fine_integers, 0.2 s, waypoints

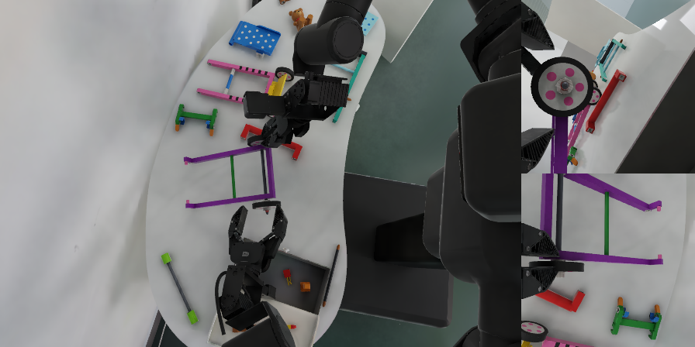R 376 -127 159, 37 13 -92, 31 -95 -1, 13. L 351 39 137, 1 -94 -35, 89 17 -43, 89. Camera 329 160 963, 5 -23 -97, -98 -21 0
37571,-12734,15926,-29741,-4782,-5973,1271,35113,3908,13672,11248,18672,-12930,8885

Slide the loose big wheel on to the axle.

37911,-12986,16029,-29860,-4643,-6091,0,34684,4901,13499,11333,18841,-12929,8834
